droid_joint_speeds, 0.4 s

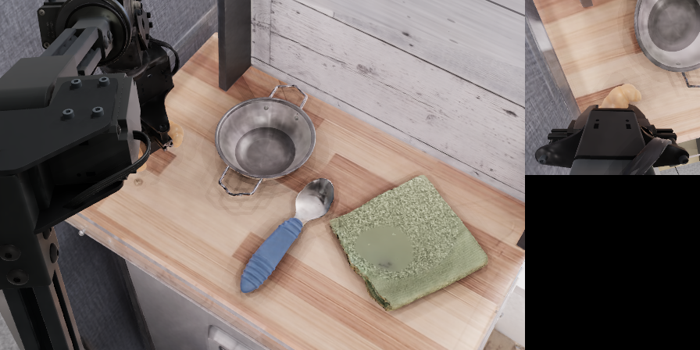R joints 40 19 14 2 57 53, 262 213 45, 0 -1 -100, -28 -96 0, 31. Camera -12 -121 599, 45 32 -83, 58 -82 0

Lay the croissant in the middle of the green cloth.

[-0.15, -0.13, 0.08, 0.00, 0.04, -0.16, 0.57]
